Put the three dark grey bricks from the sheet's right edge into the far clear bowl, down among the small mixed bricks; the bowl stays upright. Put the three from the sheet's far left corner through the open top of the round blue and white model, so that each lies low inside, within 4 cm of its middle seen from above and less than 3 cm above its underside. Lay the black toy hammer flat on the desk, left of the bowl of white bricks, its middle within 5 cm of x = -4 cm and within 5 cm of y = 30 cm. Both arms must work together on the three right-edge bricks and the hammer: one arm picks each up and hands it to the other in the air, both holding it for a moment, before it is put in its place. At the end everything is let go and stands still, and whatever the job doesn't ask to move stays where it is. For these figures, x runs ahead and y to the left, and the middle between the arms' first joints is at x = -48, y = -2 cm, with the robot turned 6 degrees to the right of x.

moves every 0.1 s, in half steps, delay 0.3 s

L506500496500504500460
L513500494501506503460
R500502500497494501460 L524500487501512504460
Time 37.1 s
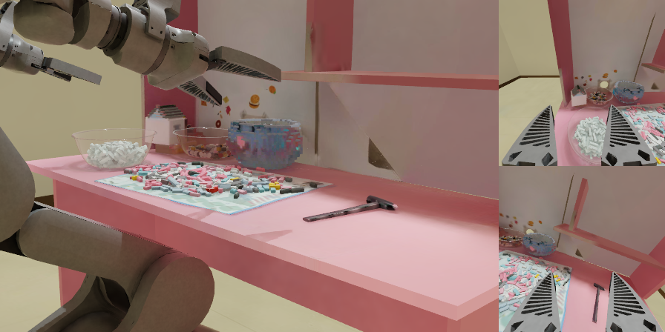C511 R505518495571535561571467438119e393477375 L414518594567536565569502427119e276457537

R500504500493488502460 L534498482500518506460e500508494
R496512499488478504460 L538498477500520506460e501514492
R494518500483470507460 L533496484502518507474
R494520498481466506460 L536494483502518505491
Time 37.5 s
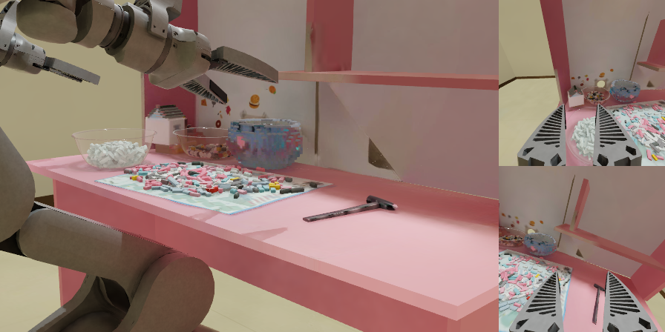C511 R505518496569536563572466440088e395477374 L418518592571537560564503423056e277456538

R494520498481466506472e549516492 L539496478502520505500e509514518
R496516501483466507489e561522494 L539498478502520507500e511518518
R502512501483466507500 L538494481502518507500
R501512503484464505500 L541494480502520505500
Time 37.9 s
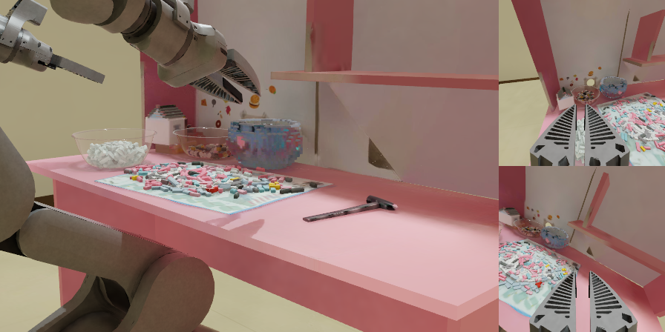C511 R504521496553546571584463461024e402476371 L425518589576539551553507415017e277458540

R501512503484464505500 L541494478502522505500
R501510504484464505500 L539498479502520507500
R500508506482464504500 L537498479502520507500
R498508506482464504500e600492509 L538496481502520507500
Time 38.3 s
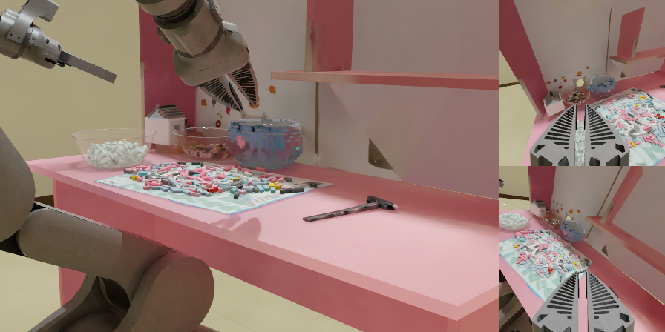C511 R503524495532557575592464487016e417478370 L432517584581542541541509409017e280460545

R498508506484464505500e596488516 L538496481502520507500
R504506506484464503500 L538494481502520505500
R505506504482464502500 L538496481502520505500
R505506504482464502500 L537496483504520508500
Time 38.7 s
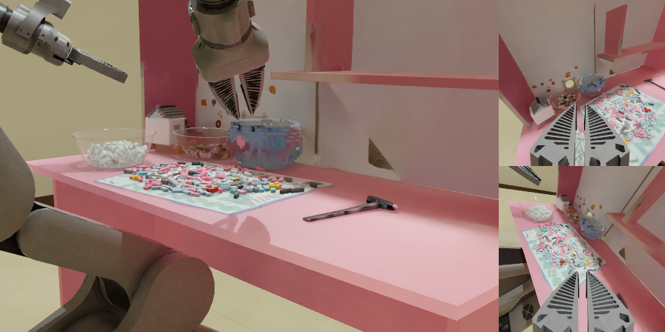C511 R502527495511568573594469515016e437475370 L439517580584546530528511405017e284459554

R505506504484464503500 L537496483504520508500e541470559
R504508506484464503500 L538494481504520508500
R500512506482464502500 L539496479502520507500
R509512518484462497500 L538494481502520505500
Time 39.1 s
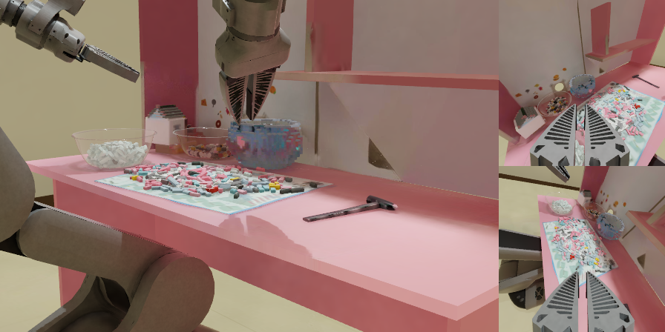C511 R502529495491576564588476541016e456471375 L446516576585550519514513402017e291456564

R516516527488462492500 L537496483504520506500
R524516534492462487500 L538494481502520505500
R528518535491462484500 L539494479502520505500e550472538
R553500548496460475500e574528574 L539494479502520505500e553466535
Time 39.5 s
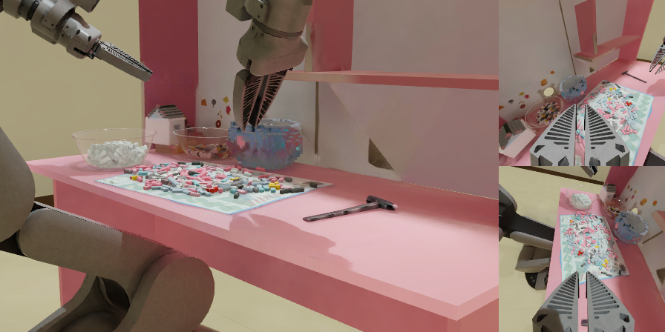C511 R504532496477583551575481564016e471464384 L453516572584553508500514401017e299450574

R570492562495454471500e579562597 L542486487504520506500
R578494569495446466500e589542611 L541490485504520506500
R580496582493438466500e601520626 L547470497508520503500
R583496592492430461500e610494641 L556460498508520501500e552536545
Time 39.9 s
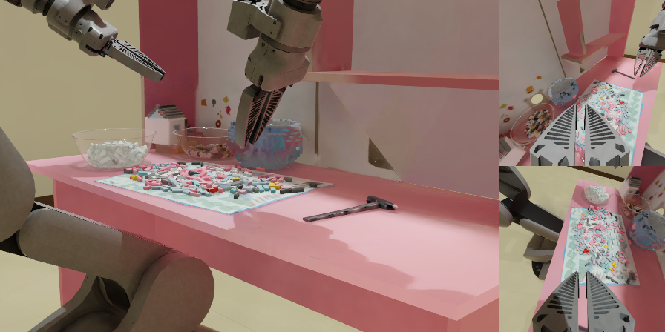C511 R504540498471586541562484576016e480465393 L460517567582558496486513402017e308445581

R587494598489424458500e614470653 L561456494508524501500e563576551
R591494599488418456500e615452664 L568456485508528501500e575596551
R595494598485414452500e614436674 L573458479508530501500e591590550
R600492596481410449500e607426681 L567468478506528500500e589566541
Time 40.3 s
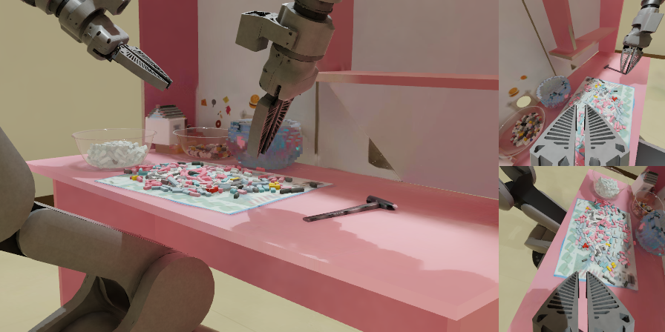C511 R508545502471589536550482584016e486471401 L463520564578562488476511404017e317447587

R607490590480410447500e596420681 L553478487504522499500
R609488582480412447500e582420678 L536508489503520503500
R610484574482420447500e564426666 L529516489503518503500
R596482567488432456500e539442638 L529514489501518503500
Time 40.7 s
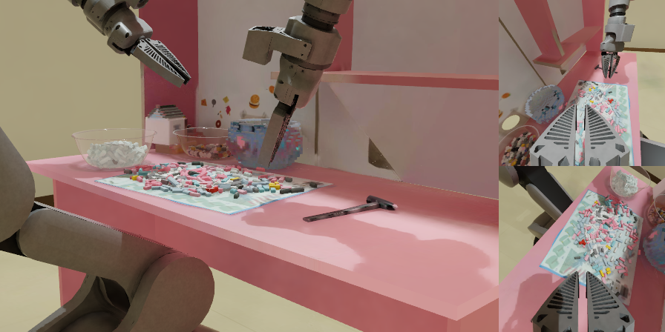C511 R512550511471592526526481595016e495471416 L473518560572565476459513410017e330460594

R555484561496454473500 L528514486501518503500
R517504529498476489500 L523504495502512501500
R503518510496482492500 L518500496500508500500
R501522503494482492500e504478518 L515506494499508502500
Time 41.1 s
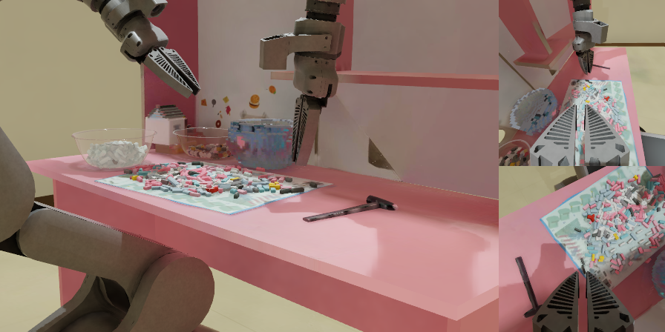C511 R528552522490599507478491597016e504462440 L477524557566568468446512416017e339463597

R500522500496484494500e506472515 L515506494501508503500
R511502510499486491500 L514502496502506501500
R508504507498488493500 L512502496500506500500
R500508500499492497500 L508502496
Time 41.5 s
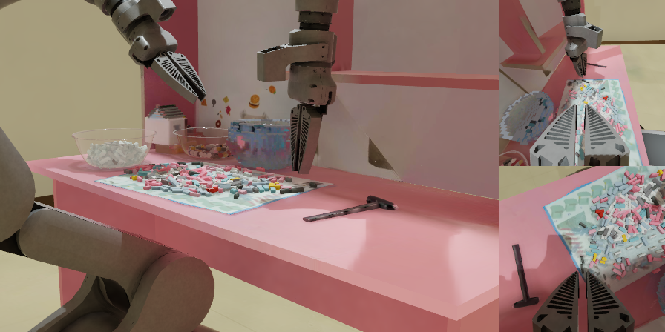C511 R528556523494600503465495593016e505461446 L480526556562569464441511420017e345464598

R501508498499494497500e503478503 L507500498501504498500
R501512496498494495500e504474506 L505502498
R508500509500492494500 L507504498502504501500
R506502508499492496500 L508504496
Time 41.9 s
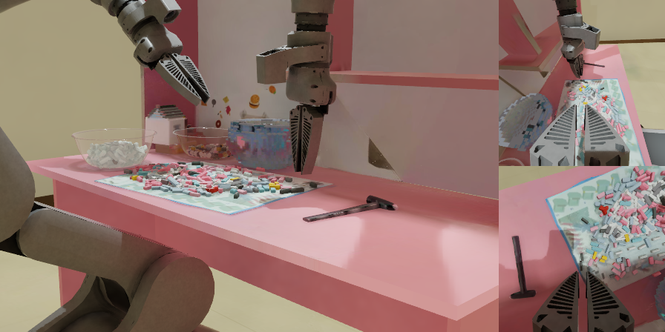C511 R529558524497600501458497591016e505459448 L482527555561570462438511422017e348464599

R502506501499494497500 L507498498
R501504498e501486503
R499502496e502486501
R502494505
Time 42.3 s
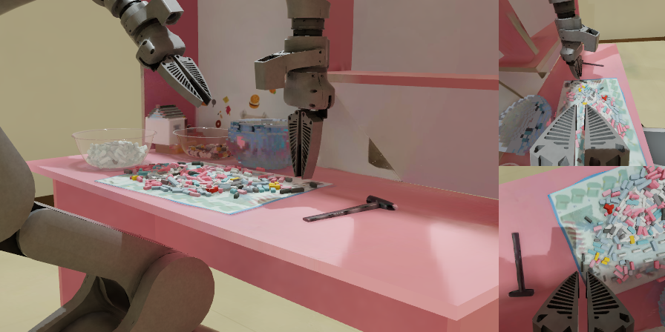C511 R529559524500600501455499589016e506456449 L482528554560570461436511424017e349464599

R500496506
R499498504
hold
hold
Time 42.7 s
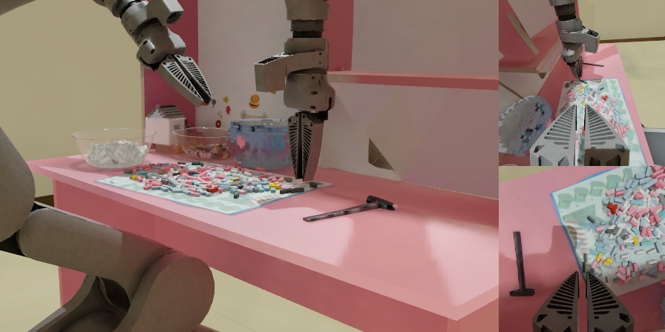C511 R529560523500600500453500588016e506455449 L483527554560570461436512424017e350464599

hold
R499504502
R499508502
R499512502
R499514497
R500516494e501490503
R503518492e501488503
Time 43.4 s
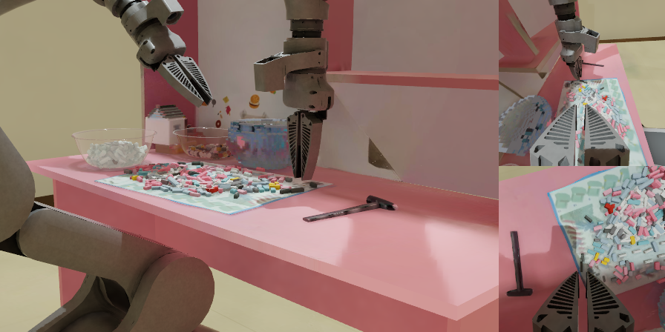C511 R529560525500600501454499589016e506454450 L483528554560570461436512424017e350464599

R506508500
R504506501
R502510494
R503514492
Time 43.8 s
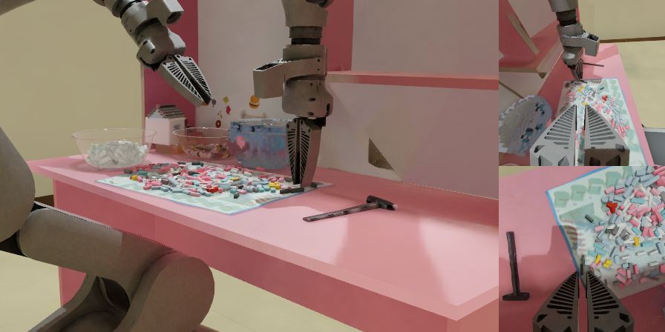C511 R529562525500600501454499589016e506454451 L483528554560570461436512424017e350464599

R503514492
R501516490
R501516490
R501516490
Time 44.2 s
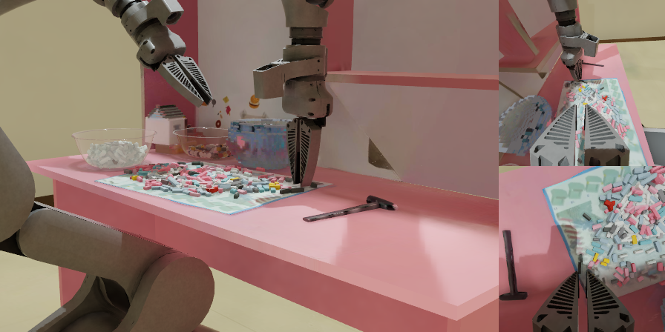C511 R529563526500600502454498589016e506454451 L483528554560570461436512424017e350464599

R501516490
R502516488e501496503
R500500500500500500500
R500500500
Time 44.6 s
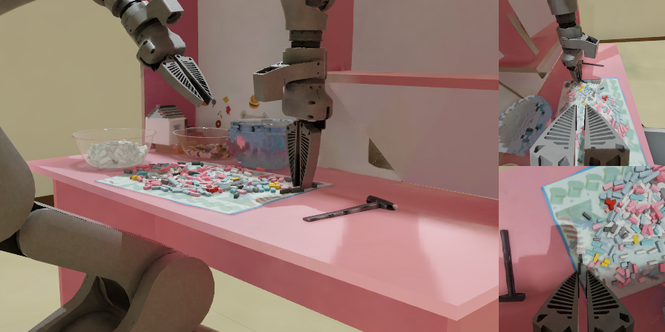C511 R529564526500600502454498589016e506454451 L483528554560570461436512424017e350464599

hold
hold
hold
hold
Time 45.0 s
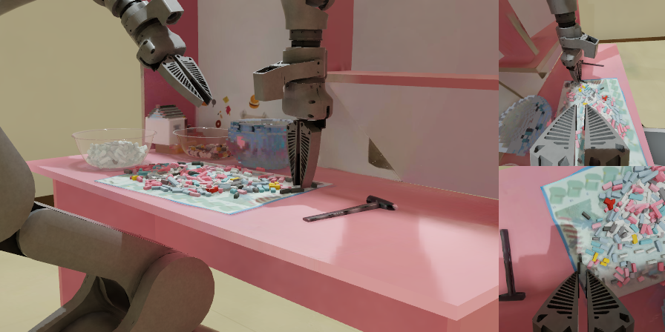C511 R529563526500600502454498589016e506454451 L483528554560570461436512424017e350464599

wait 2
R496502488
R494500479496500499500
R500500483496502499492
R504500493498502499492
R506500496500500500495
R504502495
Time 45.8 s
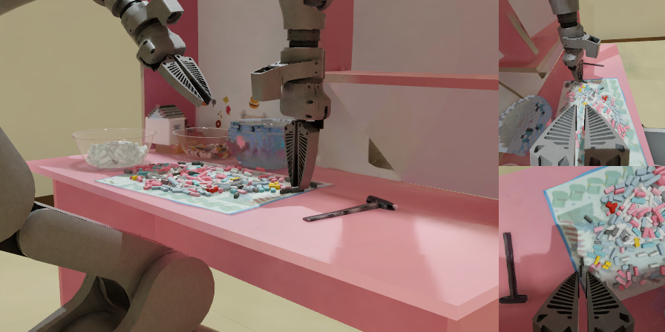C511 R528563524500600501454499589014e506454450 L483528554560570461436512424017e350464599

R501502496
R504502495e502486501
R503500497e501484503
R502494505
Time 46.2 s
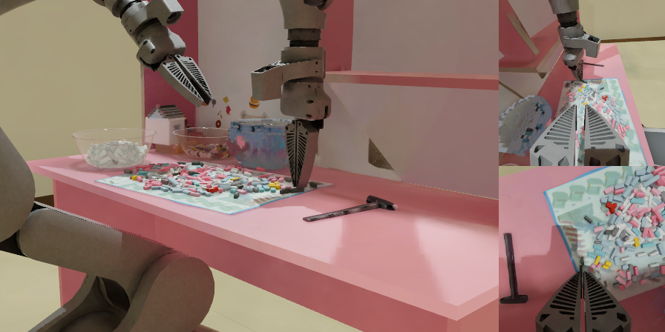C511 R528563524499600501454499589003e506454450 L483528554560570461436512424017e350464599

R501492504500500500496
R499486502
R496480499501506503500
R493478496504510508500
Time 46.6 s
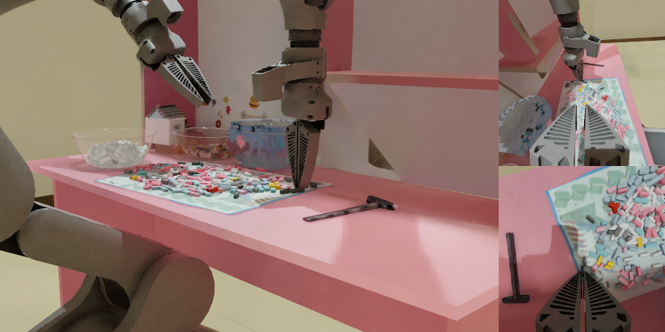C511 R528564523500600500454500589002e506452450 L483528554560570461436512424017e350464599

R492468491506520515500
R489460488506528521500
R480458497506530521500
R468460506506530521500e501476479
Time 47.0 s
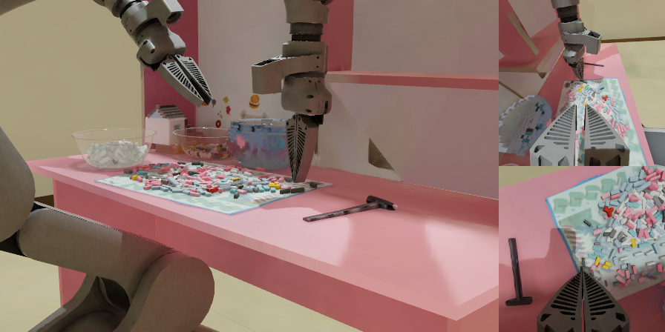C511 R527560523496600501459497591000e506451448 L483528554560570461436512424017e350464599

R458464517506532521500e503474480
R459466522506532521500
R454468522506532521500
R454472518505532523500
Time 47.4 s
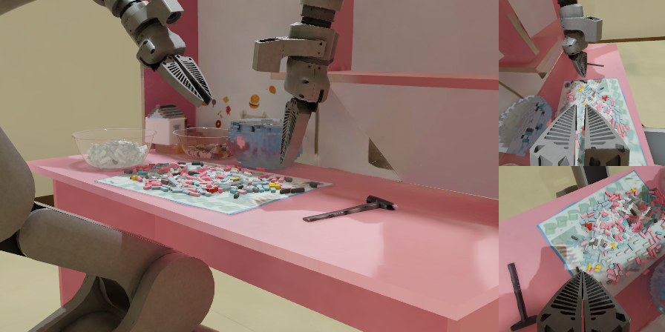C511 R520552523480598508480488597000e507449444 L483528554560570461436512424017e350464599

R451472519505532523500
R453474520503532522500
R456478529503532522500
R461484539505532523500
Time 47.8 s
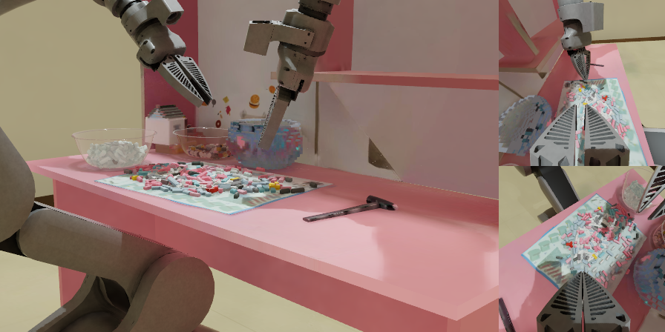C511 R510546529467593518504483598000e506448439 L483528554560570461436512424017e350464599

R464488545505532523500
R463494546505532523500e498500493
R464494549506530521500
R469494540502526518500
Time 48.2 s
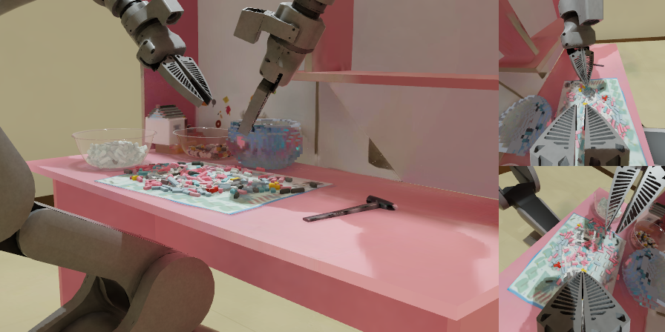C511 R501540536458586529528482594000e506448435 L483528554560570461436512424017e350464599

R479496529502520513500
R476490526503522516500
R468480531504528520500
R473480523502524518500
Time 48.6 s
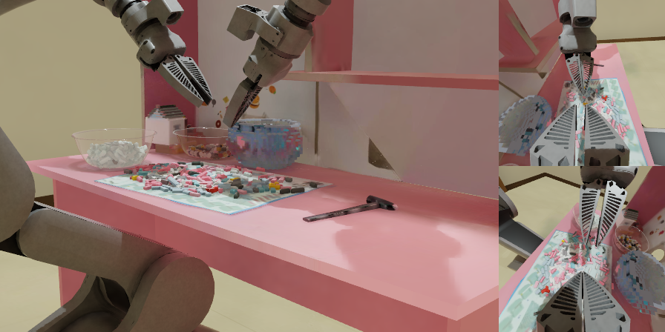C511 R494538545453578541548484586000e506448433 L483528554560570461436512424017e350464599

R483484513502518511500
R496492507501510504500
R501498503
R503500503e500506500
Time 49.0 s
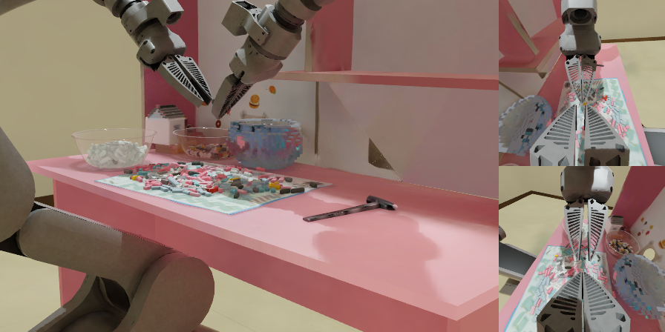C511 R488534550450571550562489578000e505449430 L483528554560570461436512424017e350464599

Re498508499
R500512494
R501514492
R503506499
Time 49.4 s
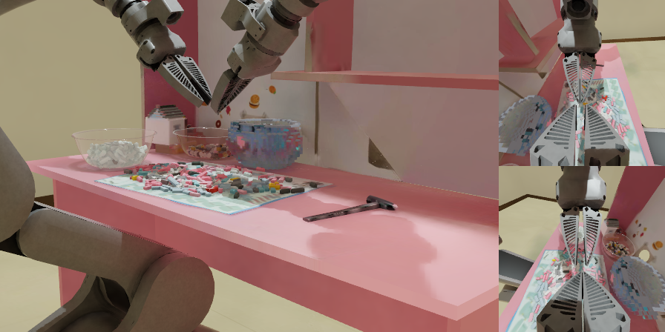C511 R488531552451570552564489576000e504449429 L483528554560570461436512424017e350464599

R502500501
R502500501
hold
hold
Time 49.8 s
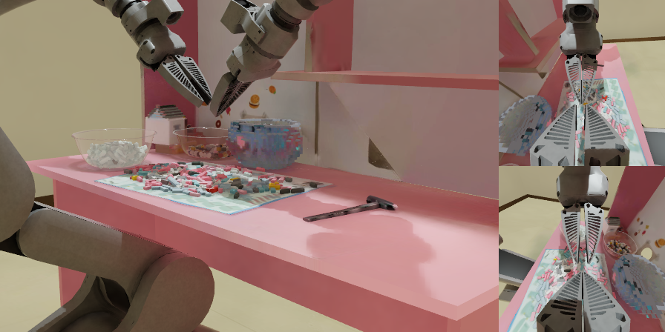C511 R488533551451570551564490576000e504450429 L483528554560570461436512424018e350464599

hold
R510502491500492494517
R517506481498484489517
R525506471497476484514
R531504464496470480500
R533504460495468477500
R533504460496468475500
R533506460496468475500
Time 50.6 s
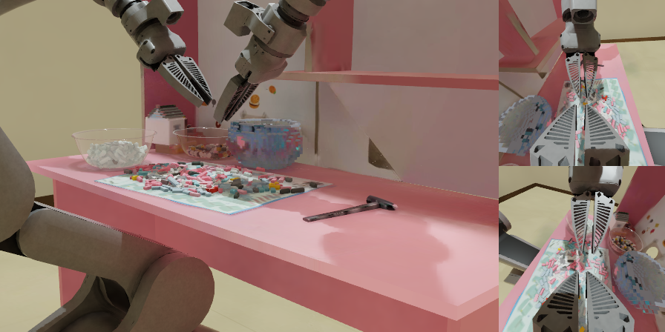C511 R492535545452576543554486583015e505449430 L483528554560570461436512424018e350464599

R531506458495466477500
R533510460493466477500
R535514466493468477500
R538522475494468479500
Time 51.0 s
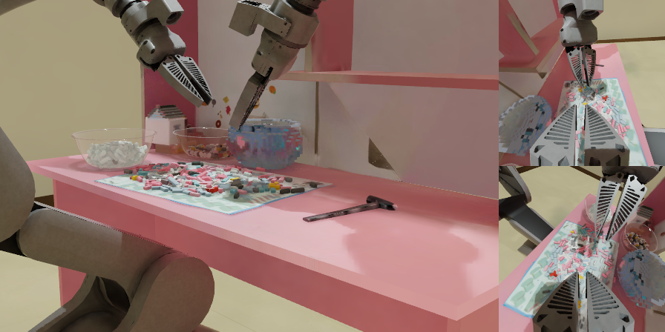C511 R499537537458586530531482593015e506447433 L483528554560570461436512424018e350464599

R541528478493466478500
R541532480493466478500
R539532484493466478500
R539532484493468477500e503486535
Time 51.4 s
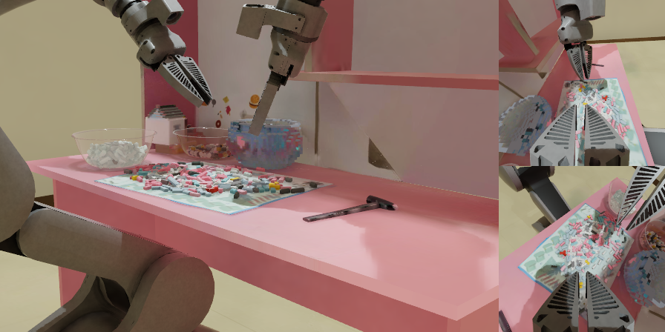C511 R508540531468593519506482598015e506445438 L483528554560570461436512424018e350464599

R539530486493468477500e502482532
R545524486493466477500
R544524488494466479500
R535530485494472481500
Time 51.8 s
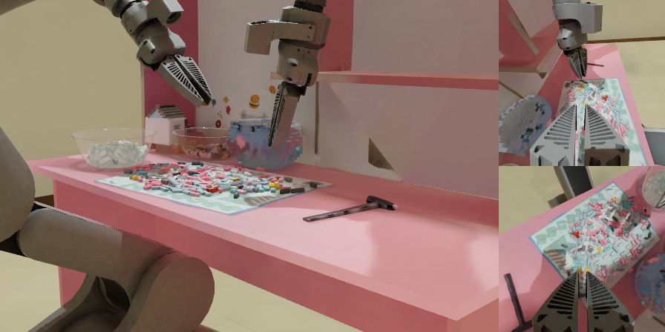C511 R518547528481598508482488598015e507445445 L483528554560570461436512424018e350464599

R524534485494476485500
R515532486495482490500
R505532487496490494500
R497530490
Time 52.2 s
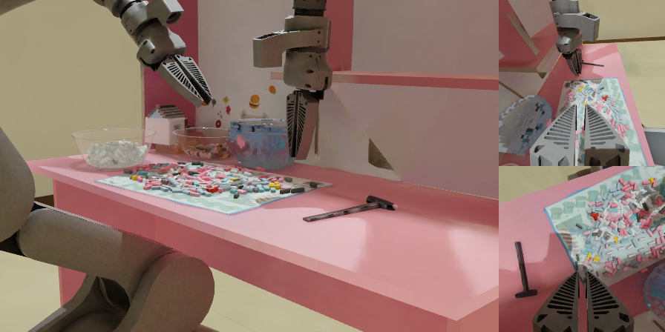C511 R527551526496600503461496592015e507443450 L483528554560570461436512424018e350464599

R494528492
R496524492
R497522490
R498520493
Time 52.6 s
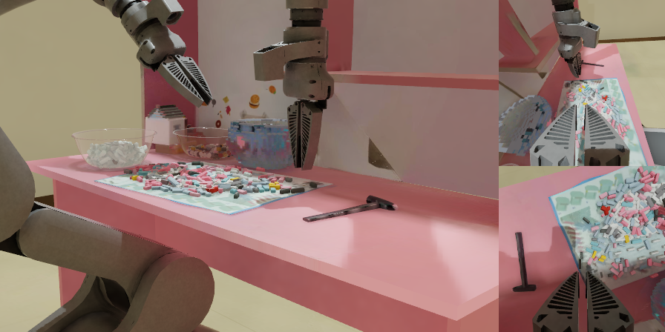C511 R529555525500600501455499589015e507445451 L483528554560570461436512424018e350464599

R499520491
R499520491
R496518492
R496514492
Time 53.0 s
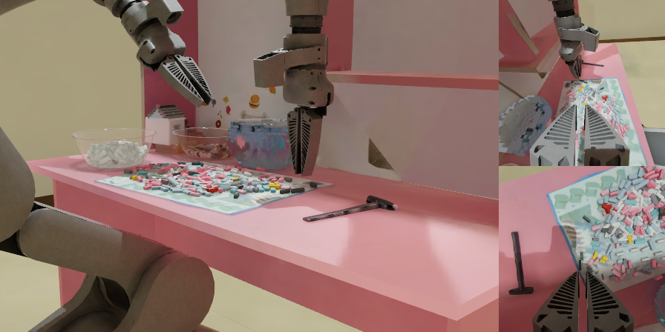C511 R529558525500600501455499589015e507446451 L483528554560570461436512424018e350464599

R496510492
R499508491
R499508491
R497508490
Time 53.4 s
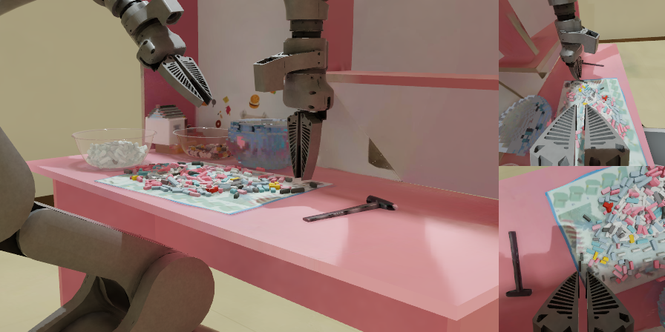C511 R529560525500600501455499589015e507447452 L483528554560570461436512424018e350464599

R496508492
R498504495
R499502497
hold
hold
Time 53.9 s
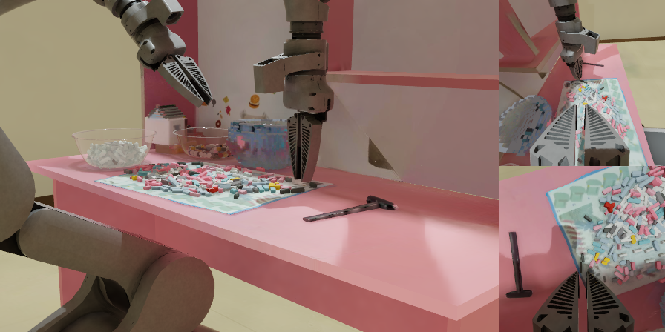C511 R529560525500600501455499589015e507447452 L483528554560570461436512424018e350464599

R499506496
R499508496
R499510496
R501510496
R501510496
R501512498
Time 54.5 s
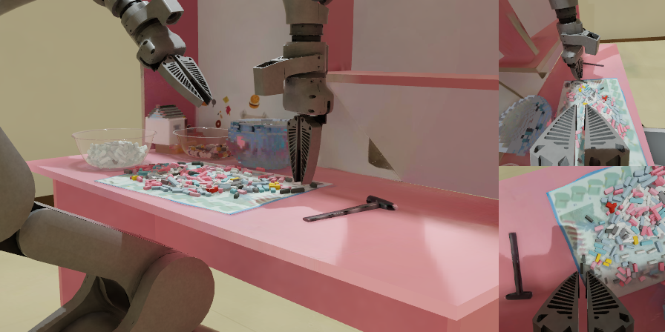C511 R529561524500600500455500589015e507447452 L483528554560570461436512424018e350464599

R502512501
R502512501
R501508503
R502504501
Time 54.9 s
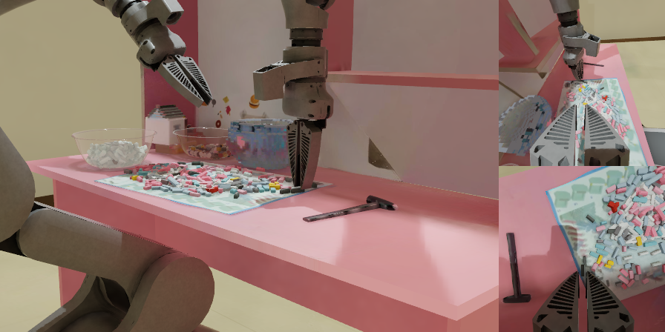C511 R529563523500600500455500589015e507448451 L483528554560570461436512424018e350464599

R502502501
R502504501
R502504501
R502504501
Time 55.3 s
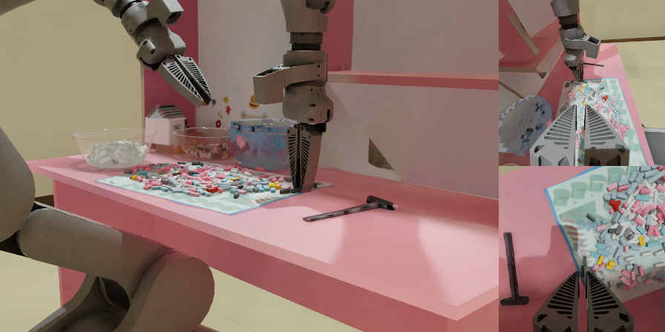C511 R529565523500600500455500589015e506449452 L483528554560570461436512424018e350464599

R501504503
R501504503
R500500500
hold
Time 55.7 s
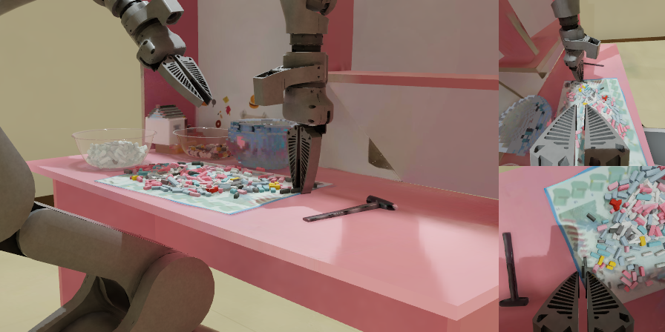C511 R529565523500600500455500589015e506449452 L483528554560570461436512424018e350464599

R500498500
R500496500
R500494500
R502494501
R502494501
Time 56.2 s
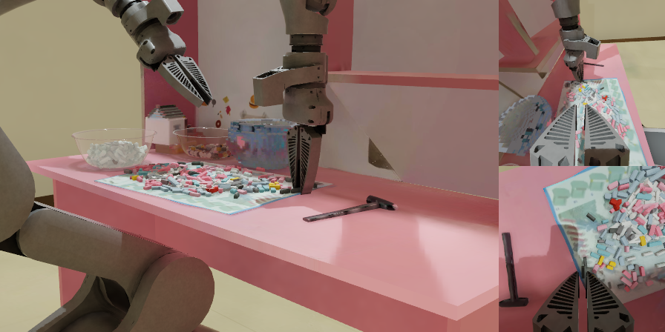C511 R529566523500600500455500589015e506449452 L483528554560570461436512424018e350464599

R502494501
R503494503
R506494506
R504494506500500500492
R500496506500500500492
R496498505
R496498505
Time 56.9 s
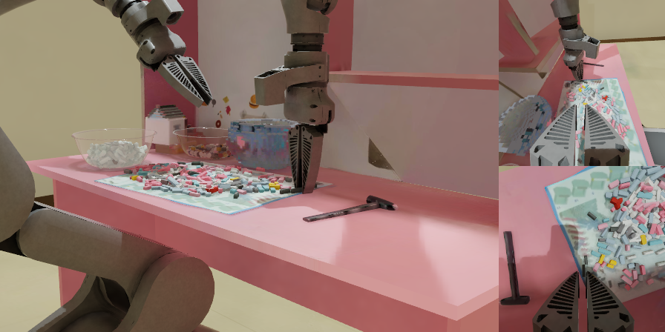C511 R530565523500600500455500589013e506449452 L483528554560570461436512424018e350464599

R499498504
R499498504
R499498504
R499498504
R499492502500500500495
R499486502500500500495
R497480501502504505500
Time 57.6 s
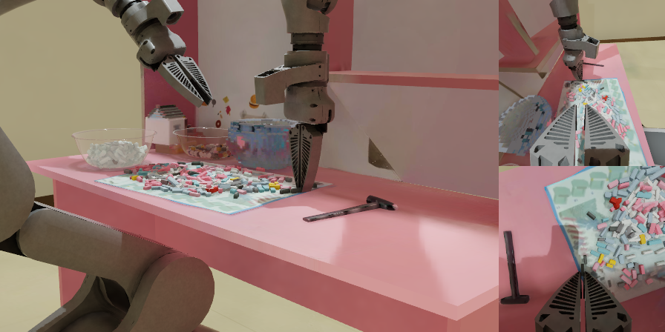C511 R530565524500600500455500589005e506449452 L483528554560570461436512424018e350464599

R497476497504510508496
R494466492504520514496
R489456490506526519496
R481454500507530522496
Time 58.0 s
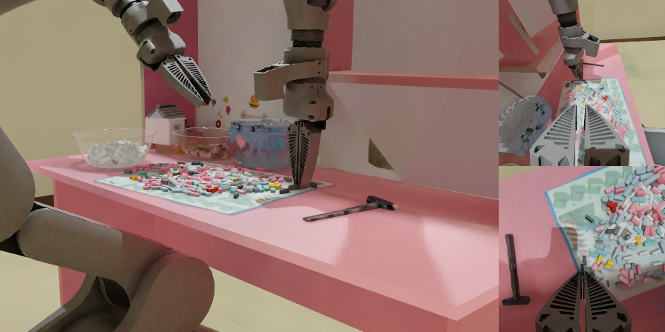C511 R528563523498600500457499590004e506449452 L483528554560570461436512424018e350464599

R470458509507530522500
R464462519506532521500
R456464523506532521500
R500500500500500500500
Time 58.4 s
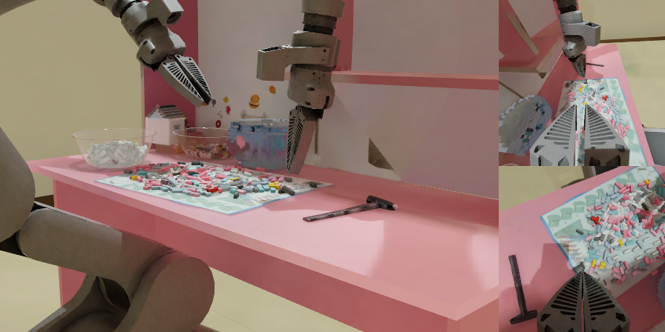C511 R523556522484599505475491596000e507448447 L483528554560570461436512424018e350464599

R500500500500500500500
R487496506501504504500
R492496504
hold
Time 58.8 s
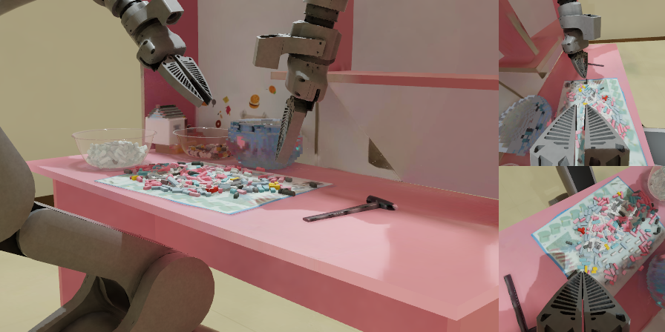C511 R519552524476597509487487598000e507447444 L483528554560570461436512424018e350464599

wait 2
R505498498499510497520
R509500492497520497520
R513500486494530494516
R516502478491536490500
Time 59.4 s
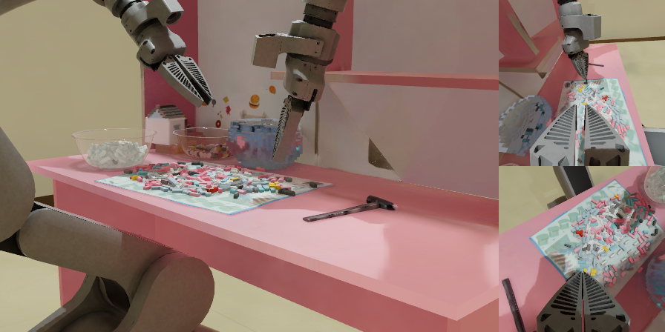C511 R517552524475596510490487599002e507447443 L483528554560570461436512424018e350464599

R515502480491540490500
R515504482491540490500
R514512484491540490500
R513518487491540490500
